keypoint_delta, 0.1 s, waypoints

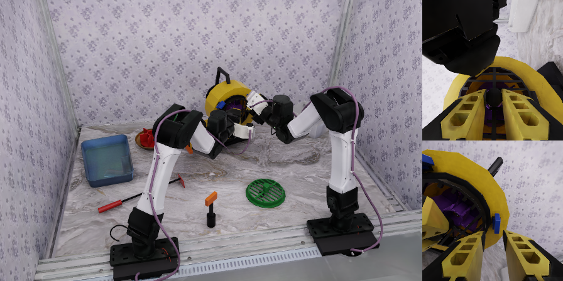R 161 727 1262, -45 1 89, 65 -69 33, 26. L 104 768 1230, 48 1 88, -1 100 -1, 22. Camera 941, 0 58 81, 100 0 0

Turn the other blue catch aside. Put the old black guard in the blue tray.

R516497473497497499504492501 L501500500498478500498522500
